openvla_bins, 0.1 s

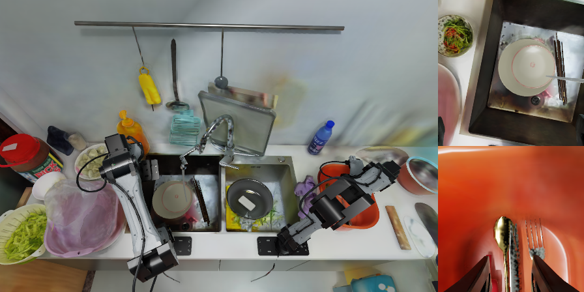R 520 156 963, -4 16 99, 99 10 2, 33. L -278 100 809, -10 19 98, 98 -16 13, 98. Camera 1178, 2 -56 -83

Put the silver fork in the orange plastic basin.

124 131 113 123 128 128 85 128 128 128 128 128 128 255
